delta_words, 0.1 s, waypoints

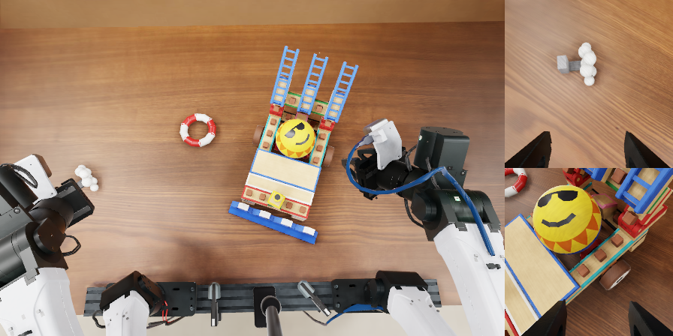R 211 614 214, -45 71 55, 84 12 53, 42. L -350 588 128, -31 82 48, 84 0 54, 45. Camera 780, 0 95 30, 100 0 0

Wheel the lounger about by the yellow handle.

R right 16 down 4 near 4 tipaway 8 ccw 7 tipleft 3 close 1 L left 1 tipaway 0 open 1
